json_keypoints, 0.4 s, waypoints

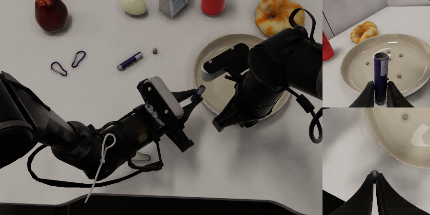R 254 -121 100, 3 5 -100, 60 -80 -2, 3. L 293 -32 90, 65 -70 -31, -76 -62 -20, 12. Camera -9 -8 715, 41 5 -91, 7 -100 -2
{"right": {"points": [250.5, -127.1, 219.7, 247.2, -112.3, 100.1, 260.8, -130.6, 99.6]}, "left": {"points": [214.9, 51.8, 127.9, 280.5, -41.5, 87.3, 304.6, -21.9, 93.5]}}

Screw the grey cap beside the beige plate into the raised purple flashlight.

{"right": {"points": [252.8, -127.7, 250.5, 251.8, -110.6, 131.3, 268.6, -121.4, 131.3]}, "left": {"points": [215.8, 26.0, 127.7, 281.1, -67.5, 88.9, 296.9, -55.9, 92.8]}}
